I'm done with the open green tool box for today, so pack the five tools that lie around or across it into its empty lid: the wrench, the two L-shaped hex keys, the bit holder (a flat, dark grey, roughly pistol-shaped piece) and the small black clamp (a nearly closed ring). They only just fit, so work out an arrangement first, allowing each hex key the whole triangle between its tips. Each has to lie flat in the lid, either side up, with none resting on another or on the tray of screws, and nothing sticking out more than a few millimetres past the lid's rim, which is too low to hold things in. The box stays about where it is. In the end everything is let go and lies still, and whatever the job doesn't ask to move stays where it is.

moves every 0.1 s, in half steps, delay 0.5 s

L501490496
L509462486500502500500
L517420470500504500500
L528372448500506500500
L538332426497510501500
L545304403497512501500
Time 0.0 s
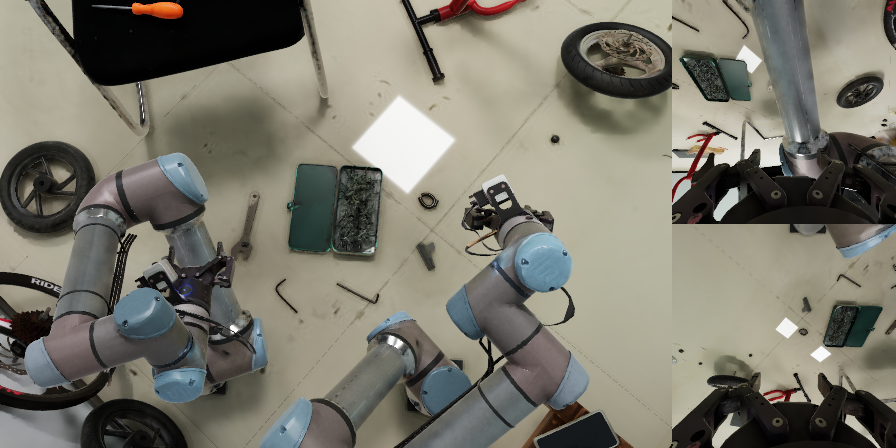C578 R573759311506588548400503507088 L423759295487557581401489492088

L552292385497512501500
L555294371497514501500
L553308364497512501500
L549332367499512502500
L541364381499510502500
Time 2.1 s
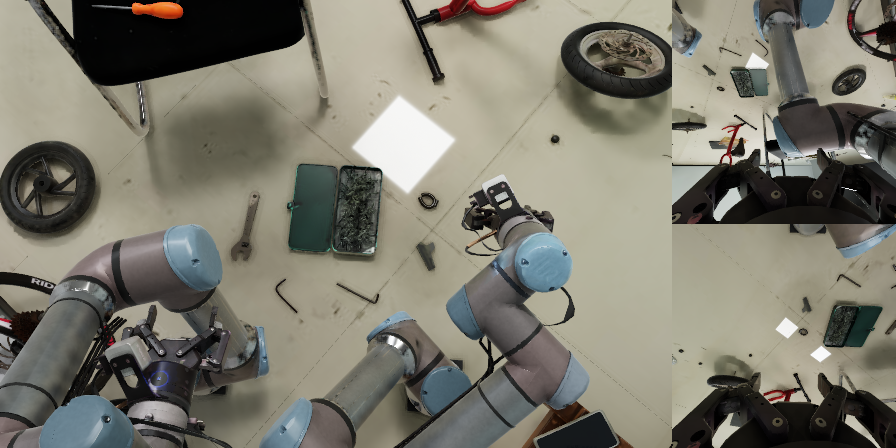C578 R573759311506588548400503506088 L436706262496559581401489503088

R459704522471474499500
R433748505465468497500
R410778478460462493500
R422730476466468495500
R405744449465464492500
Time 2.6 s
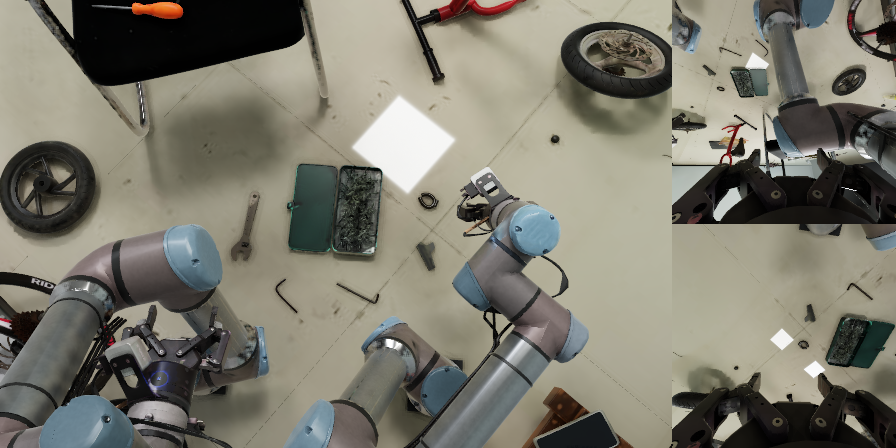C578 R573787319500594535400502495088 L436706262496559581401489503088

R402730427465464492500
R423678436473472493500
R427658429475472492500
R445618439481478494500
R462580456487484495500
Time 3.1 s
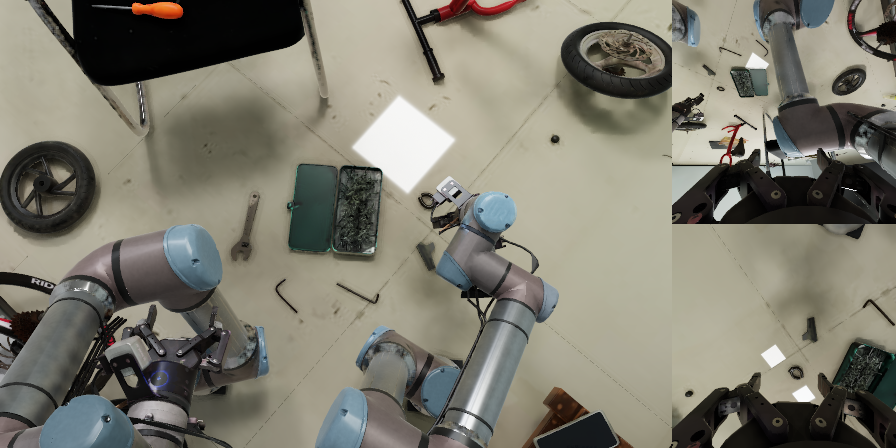C578 R563824320497598518403501478088 L436706262496559581401489503088

R476550471491490497500
R489526483494496498500
R494512492
R497506497
hold
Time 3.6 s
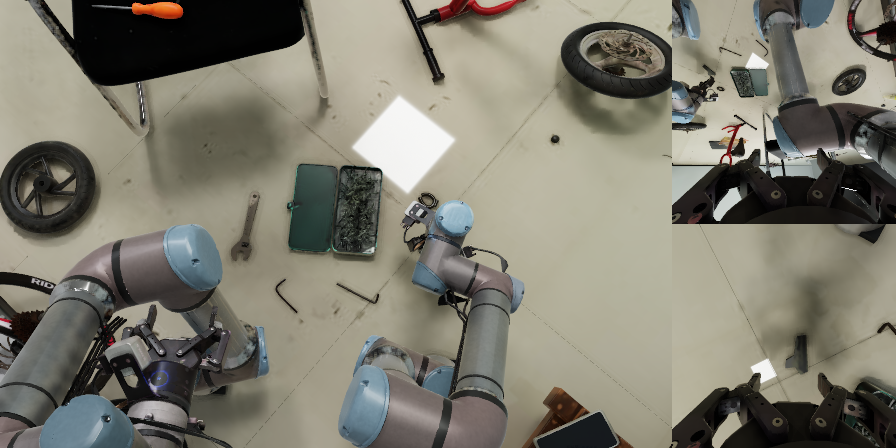C578 R552851310499600503407500463088 L436706262496559581401489503088

hold
hold
hold
hold
R499510502500500500478
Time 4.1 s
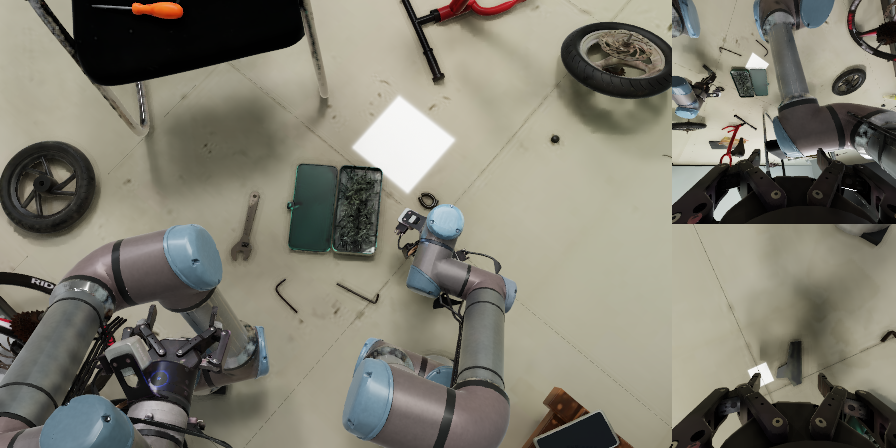C578 R549855307500600500408500461088 L436706262496559581401489503088

R499518502500500500478
R499526502500500500478
R499530502
R499526502500500500493
R500522500
R500514500500500500460
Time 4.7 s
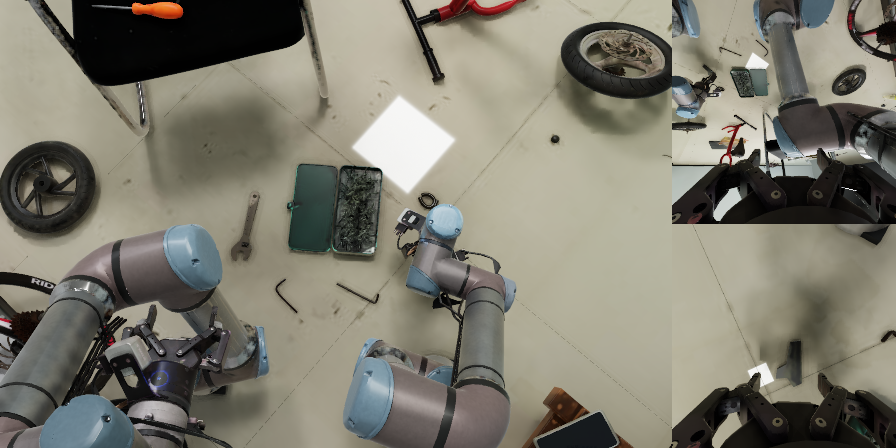C578 R549856307500600500408500461087 L436706262496559581401489503088

R500508500500500500460
R500504500500500500460
hold
R500502500500500500460
R500502500500500500460
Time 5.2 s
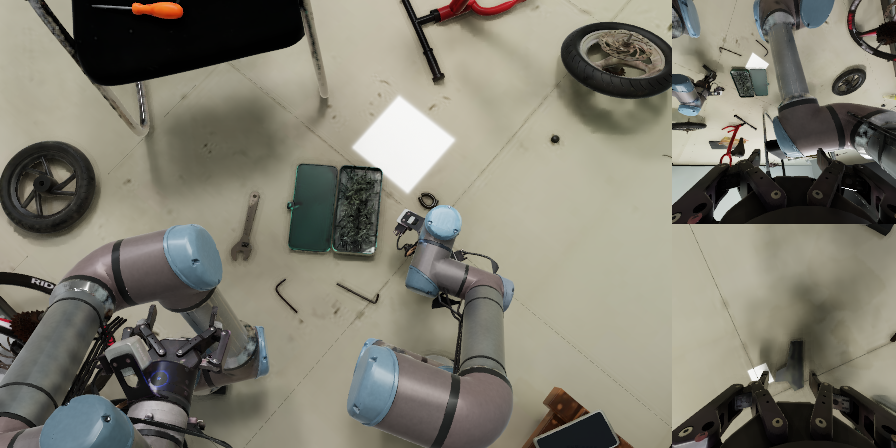C578 R549859308500600500408500461065 L436706262496559581401489503088

R500502500500500500460
R499500497500500500460
hold
hold
hold
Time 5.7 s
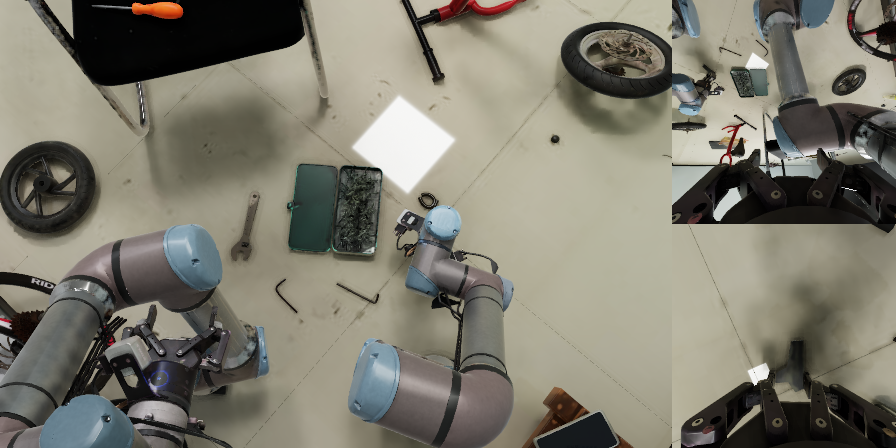C578 R549860308500600500408500461046 L436706262496559581401489503088

hold
R499488497
R499474497
R498452499
R497432503
R488426504
R477426505
R479444506
R484462503
R490478503
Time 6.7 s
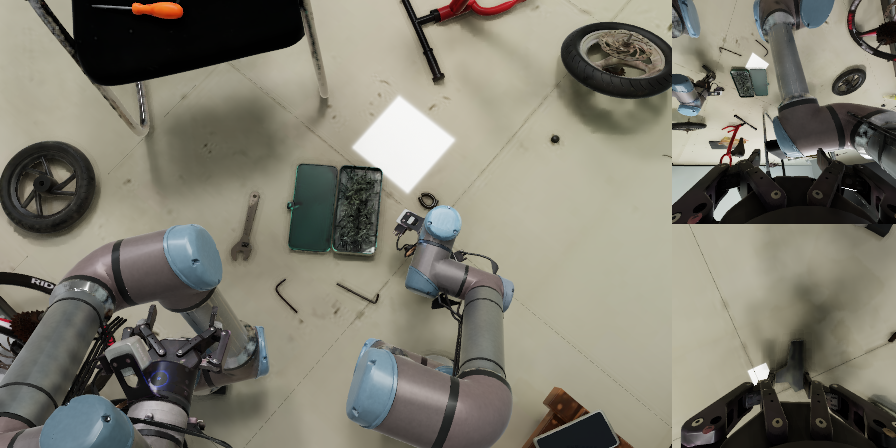C578 R549858307500600500408500461046 L436706262496559581401489503088

R495488503
R497492501
R499494502
R500496500
hold
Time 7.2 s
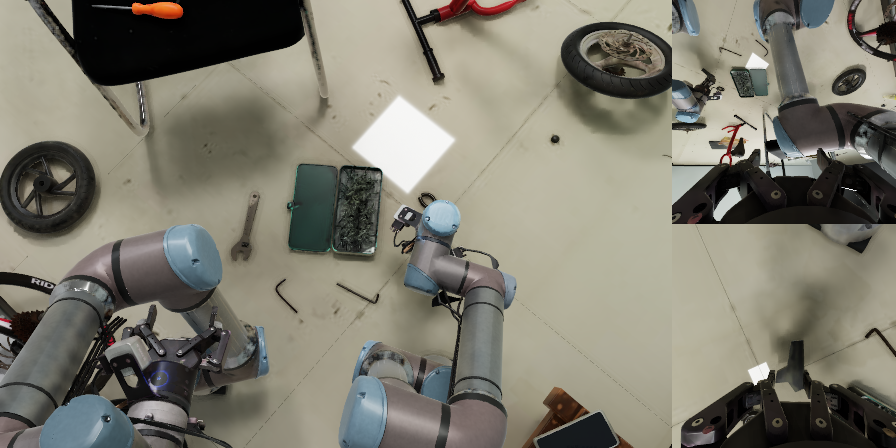C578 R547849308500600500408500461046 L436706262496559581401489503088

hold
hold
hold
hold
R497502503
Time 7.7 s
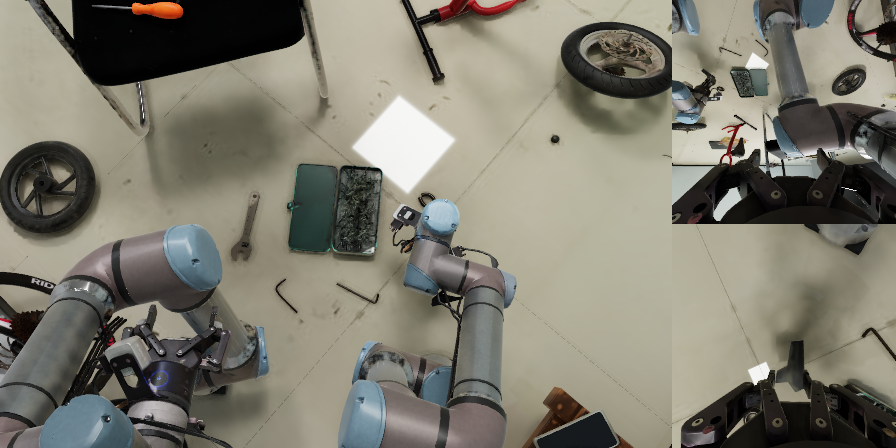C578 R546848308500600500408500461046 L436706262496559581401489503088

R486500510500504500490
R471498524500508500490
R449494540500514500490
R425492553500518500490
R400490563500524500490
R375492569500528500490
R348494573500532500490
R326496572500534500490
R307500565500536500490
R289504555500538500490
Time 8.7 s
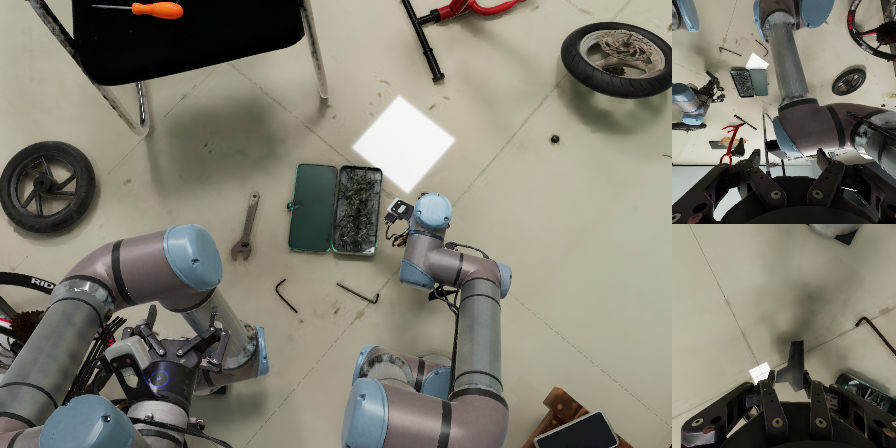C578 R541847312500600500406500465046 L436706262496559581401489503088

R278508543500538500490
R273514528500538500490
R273516514500536500490
R282520500500534500490
R297520488500530500490
